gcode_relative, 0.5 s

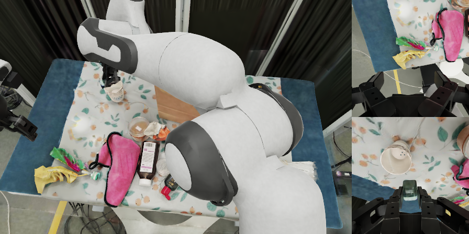R 576 221 177, -15 38 -91, -88 -47 -5, 24. L 301 351 312, -4 2 -100, -20 -98 -1, 85. Camera 96 -67 866, 46 4 -89, 10 -100 0

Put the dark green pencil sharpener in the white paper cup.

T1 G91 G1 X10.1 Y0.6 Z-8.1 A0.1 B0.1 C-0.2 S0.0
T2 G91 G1 X0.1 Y0.3 Z-0.4 A0.1 B-0.1 C-0.2 S85.0
